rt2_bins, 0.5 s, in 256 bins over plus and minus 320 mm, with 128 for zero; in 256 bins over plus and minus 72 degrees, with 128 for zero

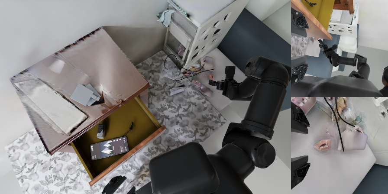R 287 -637 85, 46 -36 -81, -61 -79 0, 47. L 133 164 458, 18 -97 -14, -96 -20 17, 40. Camera 176 53 1167, 27 -19 -94, -59 -81 0

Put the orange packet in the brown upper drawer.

0 137 120 119 127 129 136 105 128 128 128 128 128 128 130
